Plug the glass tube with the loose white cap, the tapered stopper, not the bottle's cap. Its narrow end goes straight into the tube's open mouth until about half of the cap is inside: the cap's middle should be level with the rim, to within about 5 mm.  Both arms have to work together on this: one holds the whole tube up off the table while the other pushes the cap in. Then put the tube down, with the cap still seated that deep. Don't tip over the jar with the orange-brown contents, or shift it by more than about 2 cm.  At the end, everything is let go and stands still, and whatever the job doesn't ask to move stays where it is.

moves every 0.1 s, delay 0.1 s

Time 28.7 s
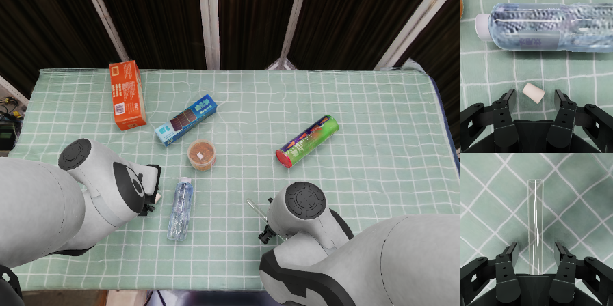C569 R533708273500600500429500430048e556550221 L446708292522598499492500400052e440552232

hold
L500500500500496501500
L500500499500492502500
L499499499499485504500
L497499498499480505500
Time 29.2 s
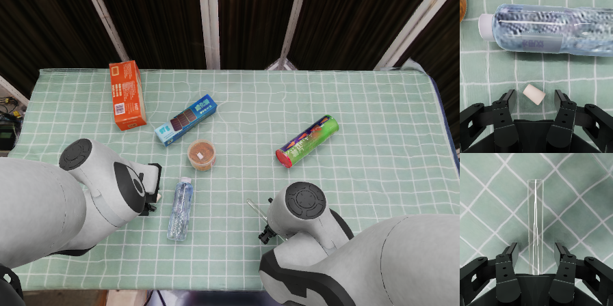C569 R533708273500600500429500430048e556550221 L447708292522598499497500400052e440552232

L495499497499476506500
L493499495498474507500
L492499493498473508500
L491498492498474508500
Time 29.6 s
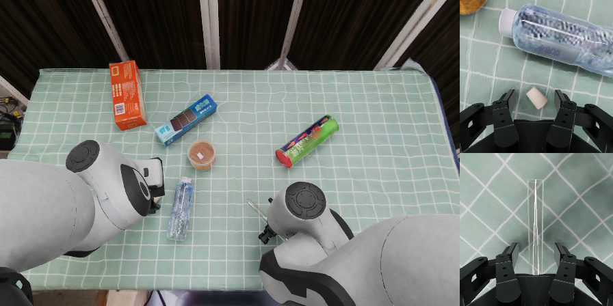C569 R533708273500600500429500430048e556550221 L448708293518598501521497402052e442552232

L491498492498474508500
L491498492498474508500
L491498492498474508500
L491498492498474508500
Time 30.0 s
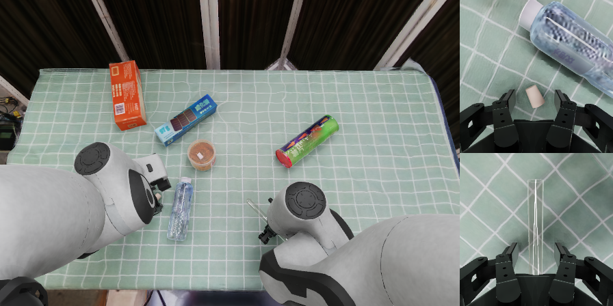C569 R533708273500600500429500430048e556550221 L448708292511599502548496412052e445552231

L491498492498474508500
L491499493499474508500
L492500493499478507500
L493500493499482506500
